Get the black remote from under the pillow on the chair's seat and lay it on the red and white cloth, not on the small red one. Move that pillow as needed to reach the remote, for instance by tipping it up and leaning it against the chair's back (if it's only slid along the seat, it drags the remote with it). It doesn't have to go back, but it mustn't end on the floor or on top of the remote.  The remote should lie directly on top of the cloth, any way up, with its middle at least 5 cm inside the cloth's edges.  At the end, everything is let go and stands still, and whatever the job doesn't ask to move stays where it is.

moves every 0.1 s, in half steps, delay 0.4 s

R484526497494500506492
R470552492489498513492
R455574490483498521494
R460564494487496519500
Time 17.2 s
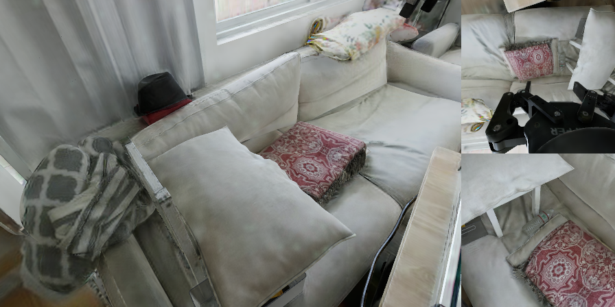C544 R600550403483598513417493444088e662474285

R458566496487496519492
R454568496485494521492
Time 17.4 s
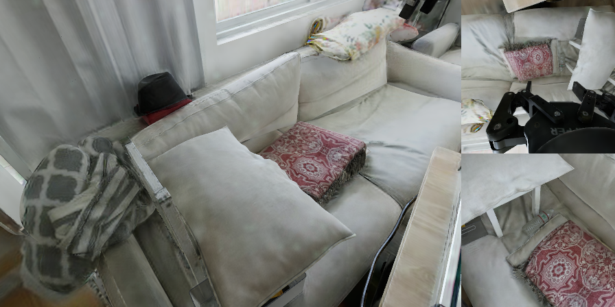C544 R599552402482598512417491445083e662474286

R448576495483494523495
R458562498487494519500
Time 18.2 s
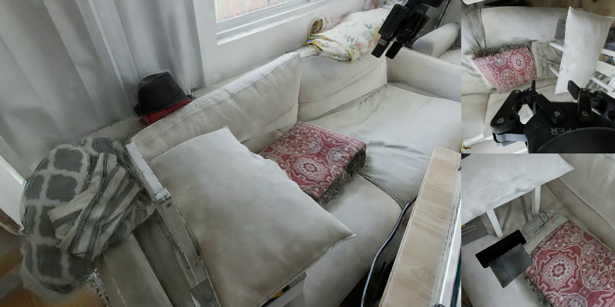C544 R588572399464593495422467447066e661470300

R452578499485494521494
R464566504491496515500
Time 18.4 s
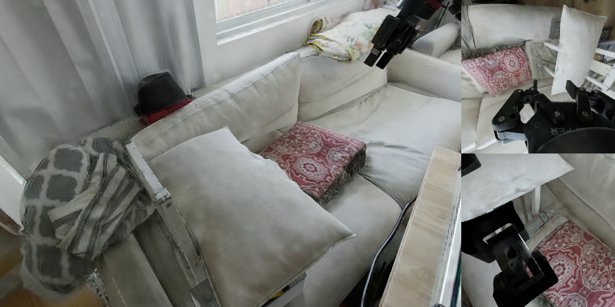C544 R583579397458590490425459448063e659469306

R464570508491496515492
R458570510489496517492
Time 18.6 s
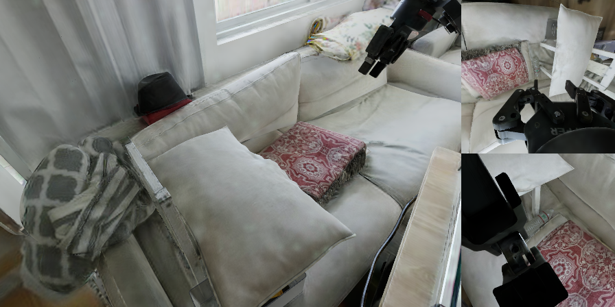C544 R580583396453587486427453450055e656468311

R452578511487494519495
R465566514491494513500
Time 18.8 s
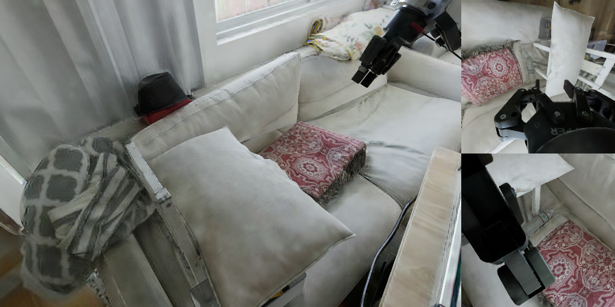C544 R578587395450585483430448451055e654467315

R465570516491492511492
R459574514489492513492
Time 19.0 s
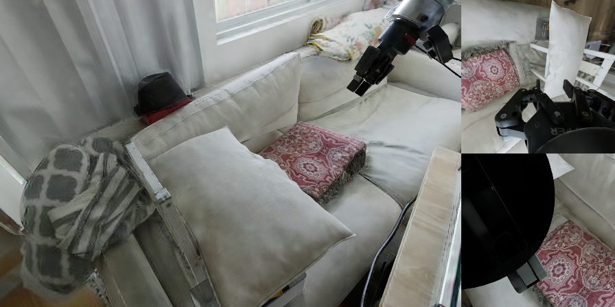C544 R574593394444580479433442454047e648467322

R452582511487492517495
R465574514491492511500
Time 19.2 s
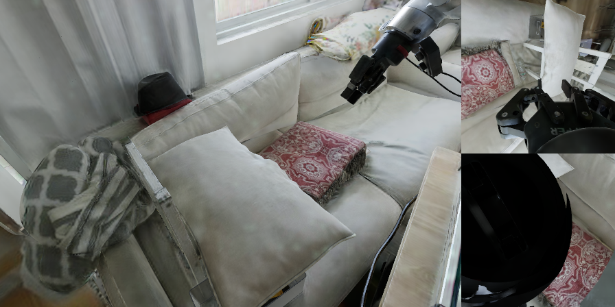C544 R572597393441577477436437456047e642467326

R467582514491492511492
R460582510487492515492
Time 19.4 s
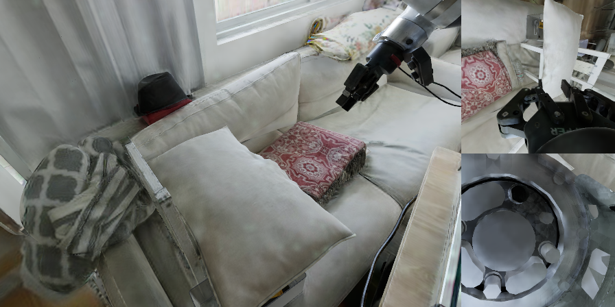C544 R569601392438574474439433457042e632467330

R454586508485494521493
R464572510489494517500
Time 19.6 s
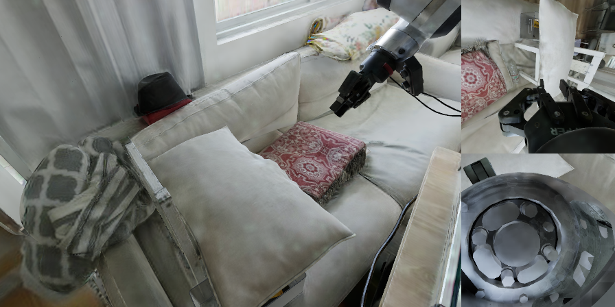C544 R565606392434569471443429460039e621469334

R464578510487494517492
R458578506487494519492
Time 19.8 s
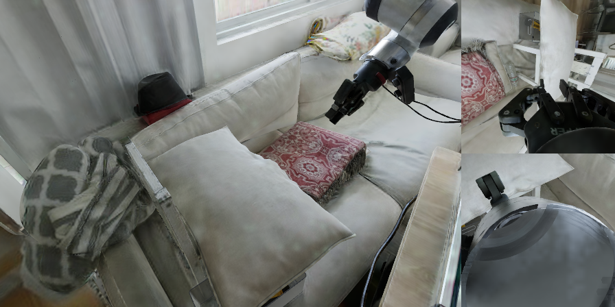C544 R563611391433567468445426461035e611473338

R448582505483496523494
R460568506487496519500
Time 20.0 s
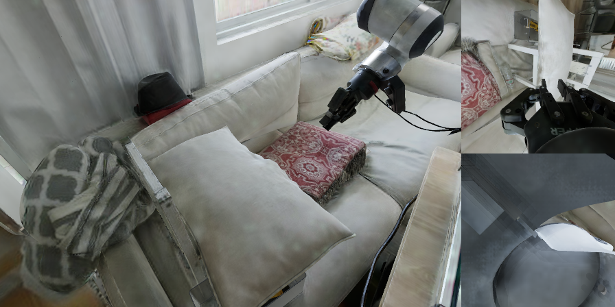C544 R560617391430562464449422464031e603478343

R458572506487496521492
R454574506485496523492
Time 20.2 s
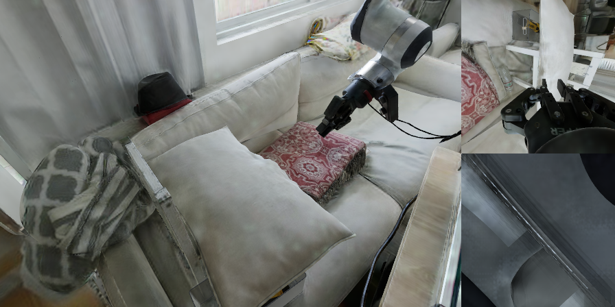C544 R558622390429559462452419466026e597484348

R448578505483496527494
R458564506487496523500
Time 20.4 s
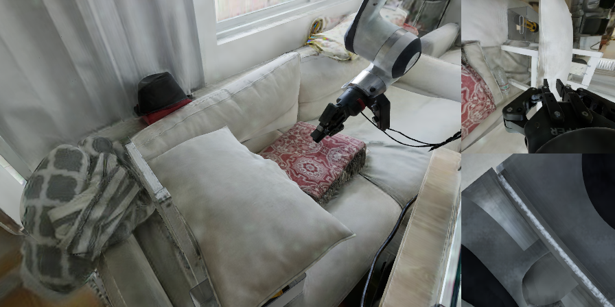C544 R554629389426553458456415470023e592492354

R458570506487496523492
R454572506485496525492
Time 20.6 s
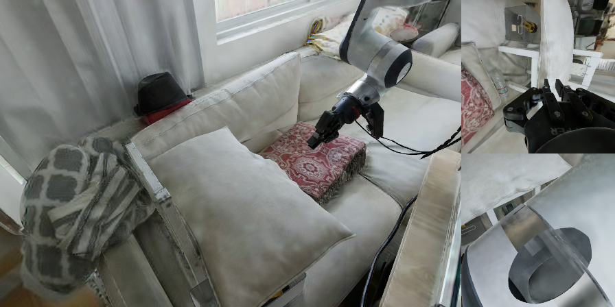C544 R551634389424548456460412473015e589498359

R446576505483498527495
R456562506487498523500
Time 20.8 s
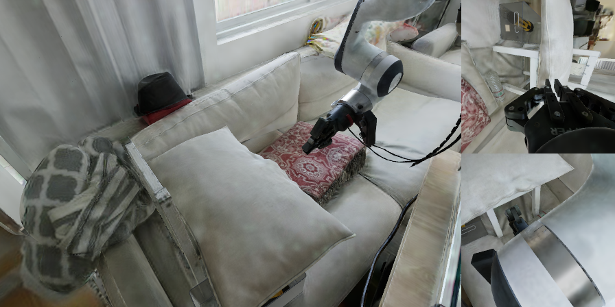C544 R548638388423543454464410476015e588503362

R456566502487498523493
R452562501487498523493
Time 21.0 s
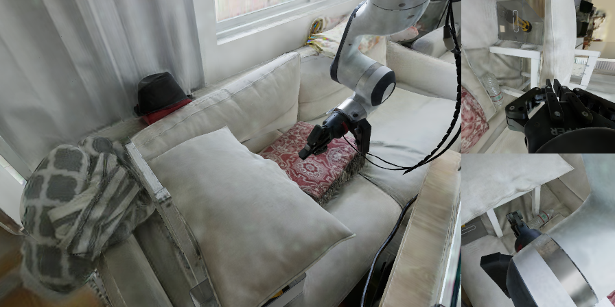C544 R546643387421539452468408479010e587510366

R448560501487498525493
R454550500489498521500
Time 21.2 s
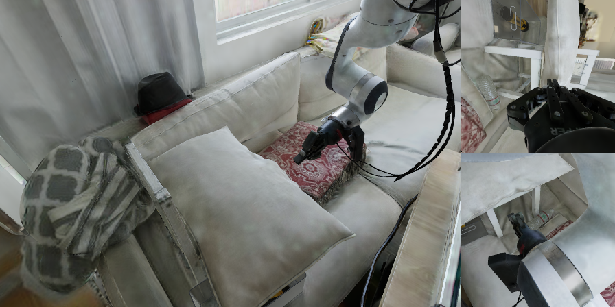C544 R543648387420533450472405483007e586518370

R458540500491498519500
R462528500493500516500
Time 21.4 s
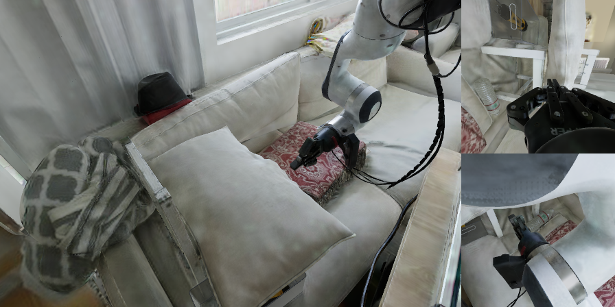C544 R540653386419528449476404486004e586525373

R464518500495500514500
R468512500497500512500
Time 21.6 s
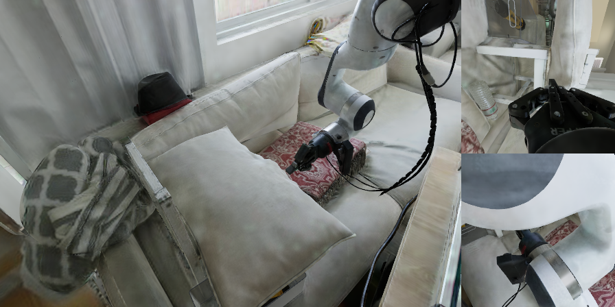C544 R537657385418523447480403489000e586531375

R472508501497502510500
R476504503497502510500
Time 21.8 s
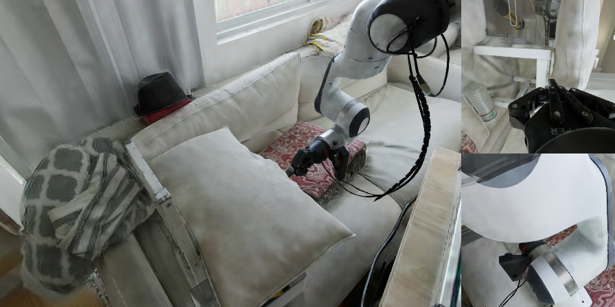C544 R534661384418519446483402491000e586537376

R478504503497502510500
R480502503497502510500
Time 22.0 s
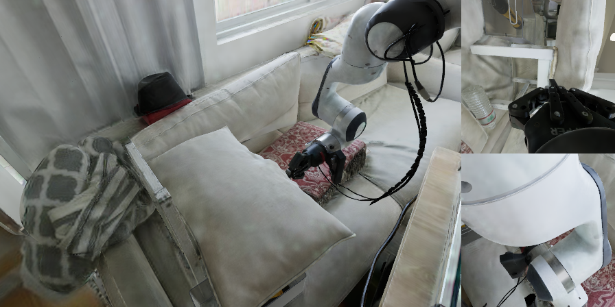C544 R532663383418517446485401492000e586540376

R480504503496502508500
R482500505496502508500
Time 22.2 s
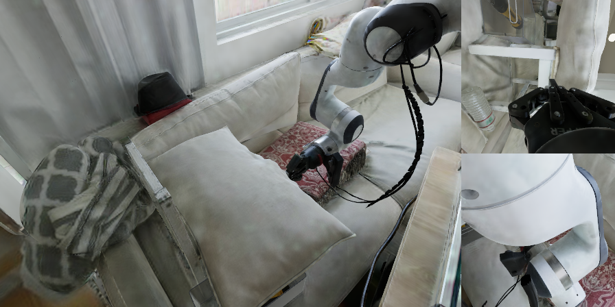C544 R530664382418515446486401493000e586542377

R486498509498502508500
R491494511498502506500
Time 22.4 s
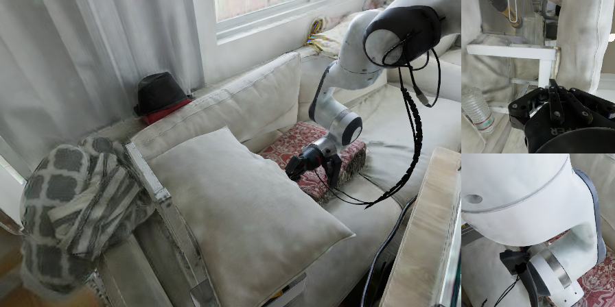C544 R529665381417514445488401493000e586544377

R493492510498502506500
R493490510498504506500
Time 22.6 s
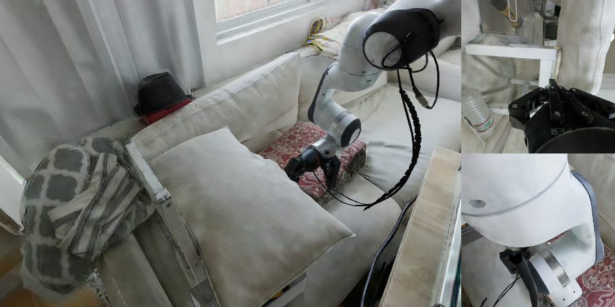C544 R528666381417513445488401494000e586545377

R493490510498502506500
R492490508498502506500
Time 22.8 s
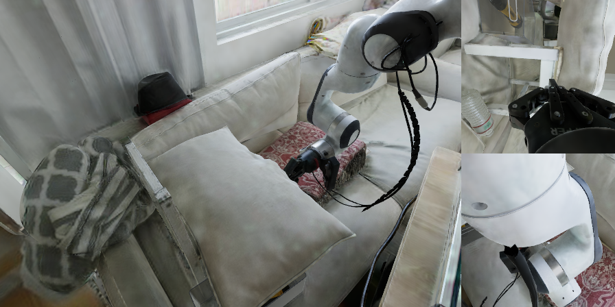C544 R528666380417513445489401494000e586545377

R492492508498502506500
R494492508498502506500
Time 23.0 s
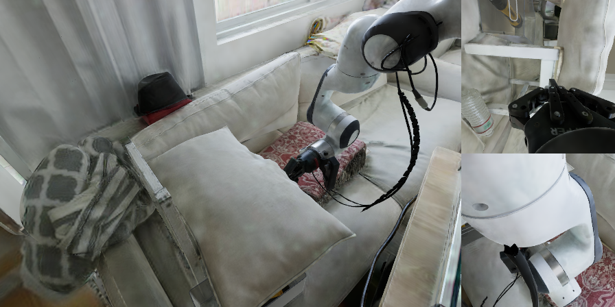C544 R528666381417513445489401494000e586545377

R494492508498502506500
R494492508498502506500
R494492508498502506500
R492490508498502506500
R494492508
R496496506
R498498504
R498498502
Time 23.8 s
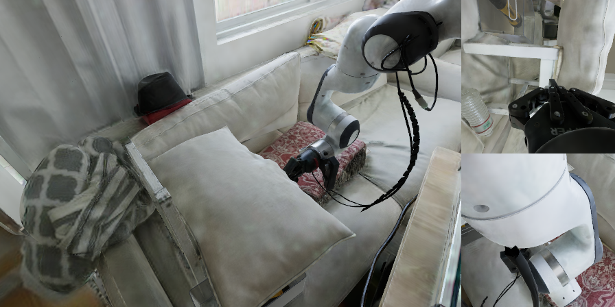C544 R527666381417512445490401494000e586546377

hold
R496498500
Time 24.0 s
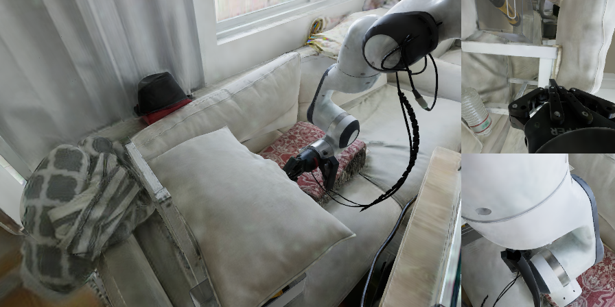C544 R527666382417511446490401494000e587546377

R496498500
R496498502
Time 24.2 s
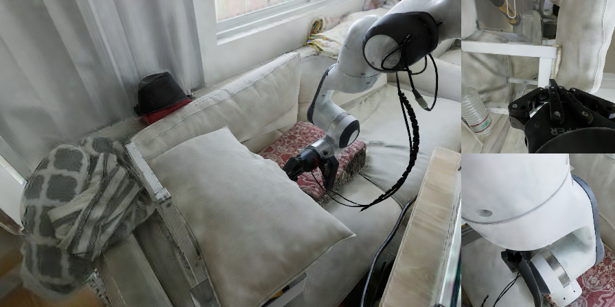C544 R527666382417511446491401494000e587546377

R498498502
R498498502
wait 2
R498498502
R473490489
R447482475
R438470467
R442460465
R461442474504498492500
R477426483505500488500
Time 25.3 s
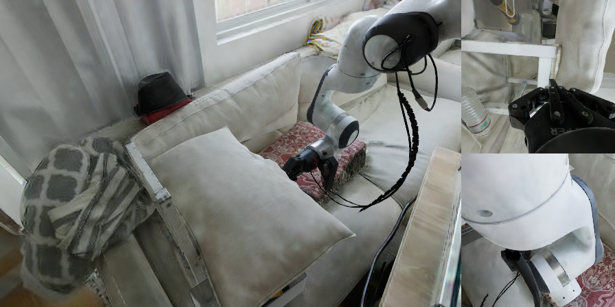C544 R526665381416510446492400495000e587546377

R489406489507500482500
R495388488509502478500
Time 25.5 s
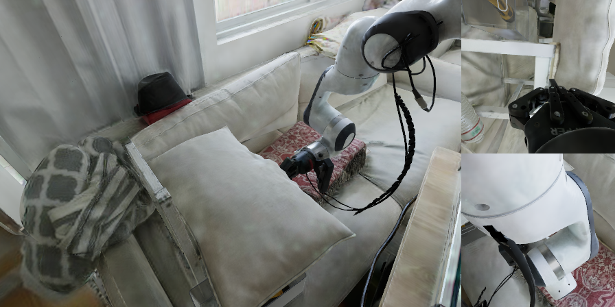C544 R520663378416506446495400496000e585545376

R493368480512502471500
R491354472514500465500
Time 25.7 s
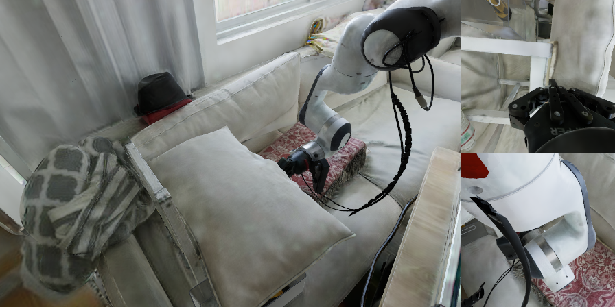C544 R517660377417507445495400495000e584542375

R484344461518500459500
R479338451520500457500
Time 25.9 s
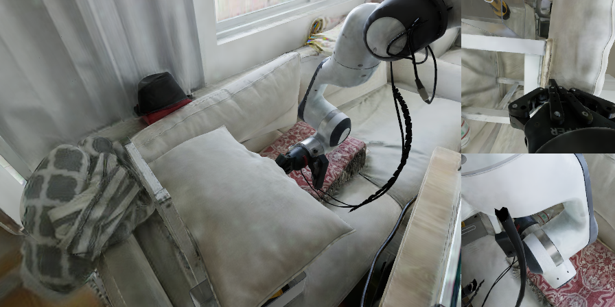C544 R516654378416510446493401493000e584535374

R487372451514498467500
R485374441514498469500
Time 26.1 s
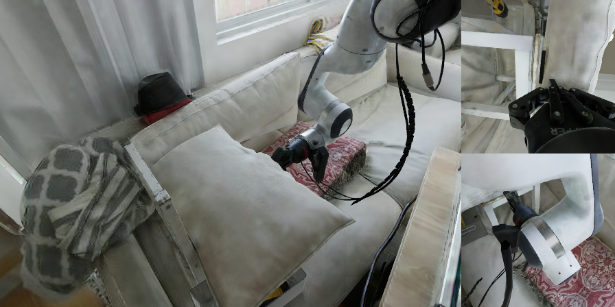C544 R515649379417515447489401490000e584527372

R483378437514498467500
R472378433518500461500
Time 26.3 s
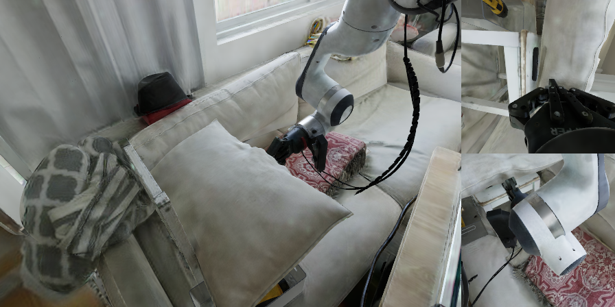C544 R513640379418525448480403485000e583515366

R462368428520500459500
R450366419520500461500
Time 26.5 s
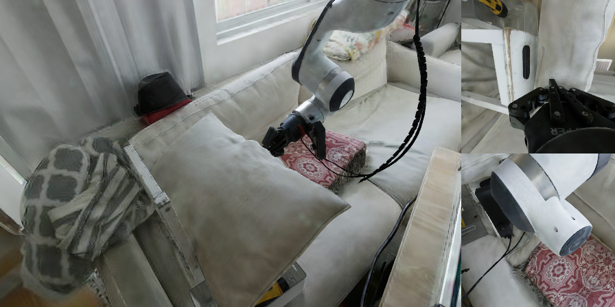C544 R510631378420533450473406480000e584503359

R443368413520500461500
R441382413520500461500
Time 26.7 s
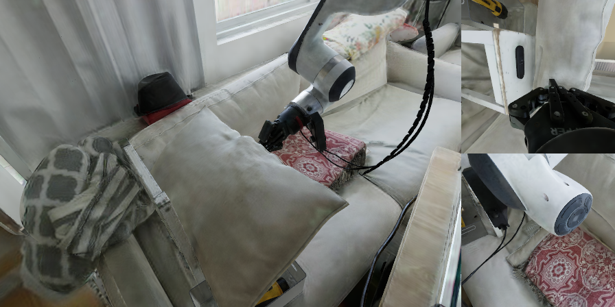C544 R507623376424543452464410476000e587493350

R439394415522500461500
R438412419520500463500
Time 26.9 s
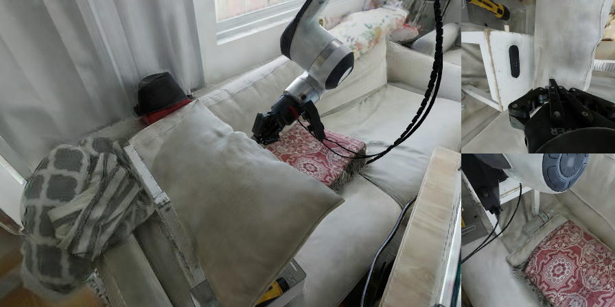C544 R503616374427551454458414472000e590487344

R432422426520502465500
R430438432518502469500
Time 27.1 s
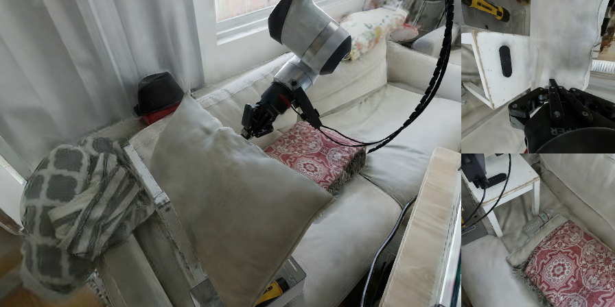C544 R497607369432560457450420467000e594481336

R431452438517504473500
R447468453513504481500
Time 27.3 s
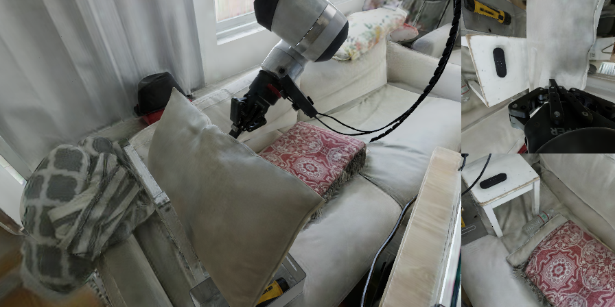C544 R492600364439568460443427462000e597477330

R454480458509504485500
R458490464509504487500
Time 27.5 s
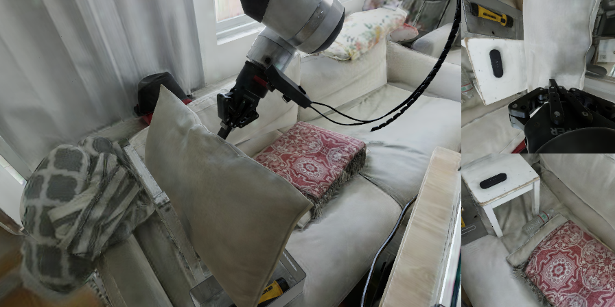C544 R487594359445575463437434458000e598475326

R458494468509502487500
R465498476507502490500
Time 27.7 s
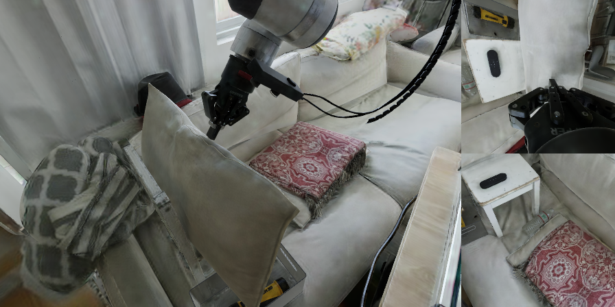C544 R481589355451581467433441456000e598474324

R467500478506502492500
R469504480506504494500
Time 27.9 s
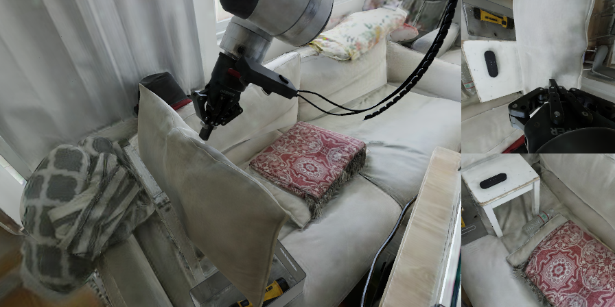C544 R479588353453582468431443455000e598474323

R471504480506502494500
R469504478506502494500
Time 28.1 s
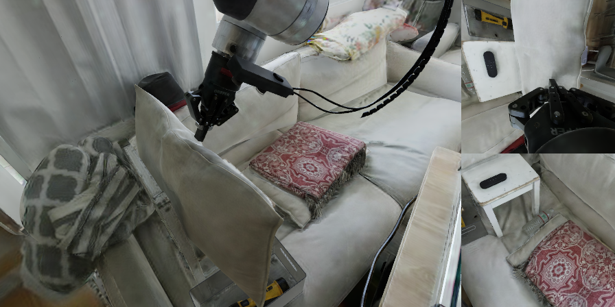C544 R477587351455584469430445454000e597475322

R469504478506502494500
R471504478506502494500
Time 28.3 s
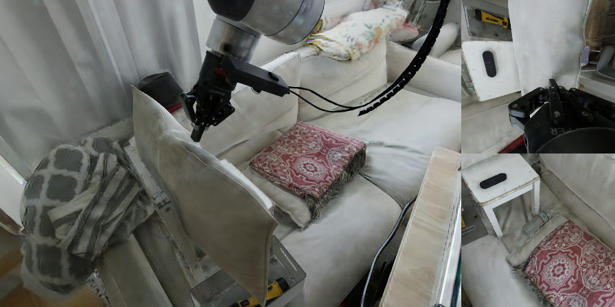C544 R475587350456585470429447454000e596475322

R471506478506502494500
R477506479504502494500
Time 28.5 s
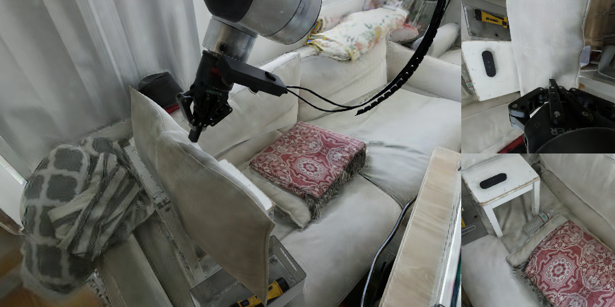C544 R474586350457585471429448453000e595475321

R481508483504502496500
R487508487
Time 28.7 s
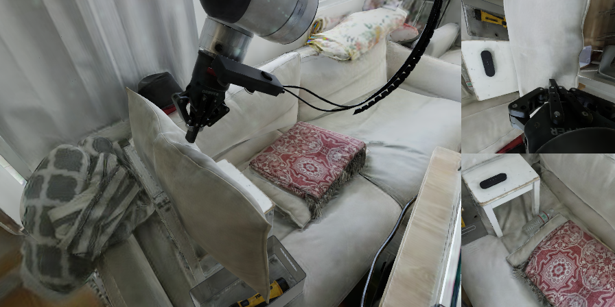C544 R472586349457586471428449453000e595476321

R489508487
R489506487
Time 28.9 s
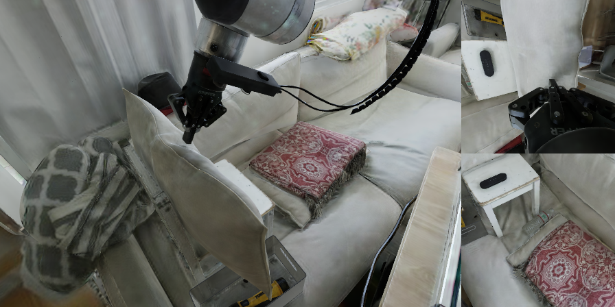C544 R472586348458586472428449453000e594476321

R489506487
R489506489
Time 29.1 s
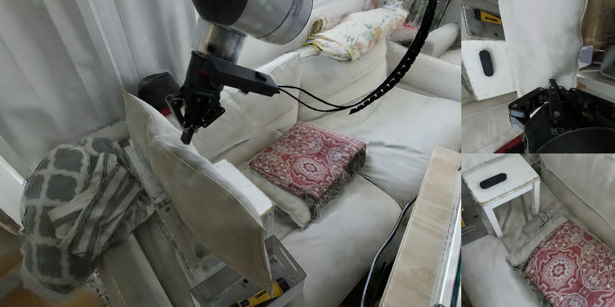C544 R471586348458586472428450453000e593476321

R489506489
R489506489
R514514503507502490514
R539524520513502481514
R562532535517502475512
R560530531513502479500
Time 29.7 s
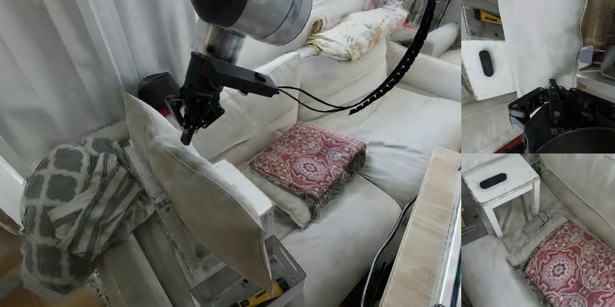C544 R471586347458587472428450453000e593476321

R568540532513502477517
R572544534513500477516
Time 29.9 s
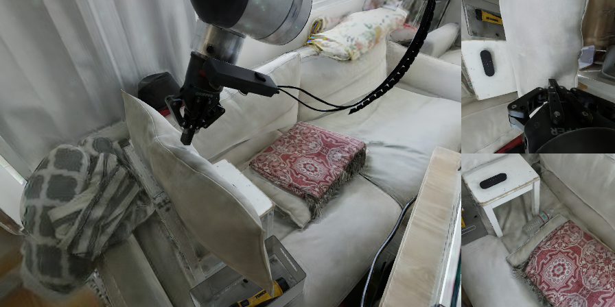C544 R472587349461588474426453451011e593476321

R578548538515500475513
R562536527511500481505
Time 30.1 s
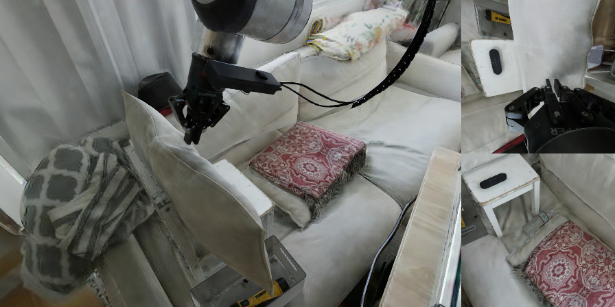C544 R475589351465591477424458450014e593476320

R557542523511500481518
R555552521513498481518
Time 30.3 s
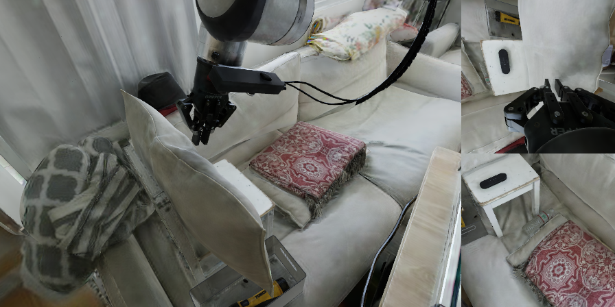C544 R480593354471594481422465448026e593477321

R561564525515498479517
R551554521513498483511
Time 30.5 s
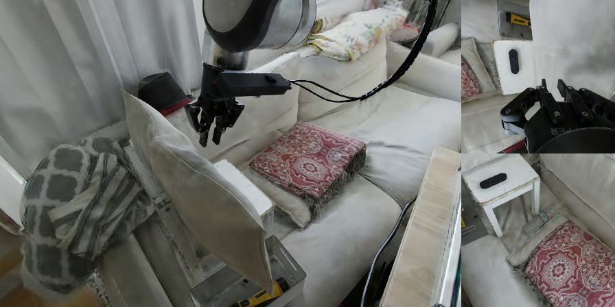C544 R484597357476596484420471447031e592477321

R543560522513498483519
R539566522513498485515
